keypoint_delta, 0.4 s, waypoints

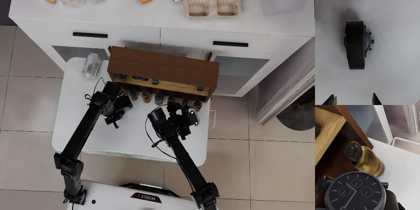R 124 1254 239, 55 66 51, 35 38 -86, 70. L -204 1286 247, -1 100 1, 44 1 -90, 35. Camera 1394, 0 98 22, 100 0 0

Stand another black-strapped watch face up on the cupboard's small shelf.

R499500499495475502493440588 L500500500502500496498499504
